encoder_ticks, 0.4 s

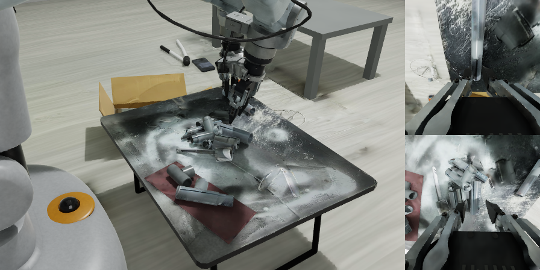R joints 36 83 -99 58 47 -6 -57, 543 35 328, -11 24 -96, 90 44 0, 43. L joints -28 -82 121 -28 -61 5 62, 660 223 277, 0 1 -100, -100 2 0, 21. Camera 28 -651 823, 44 72 -54, 85 -52 0
2458,2997,924,2702,2585,1978,1398,43,1728,1116,3430,1734,1355,2109,2749,21

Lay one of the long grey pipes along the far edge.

2457,2997,926,2700,2585,1977,1395,44,1729,1114,3428,1736,1355,2107,2749,4
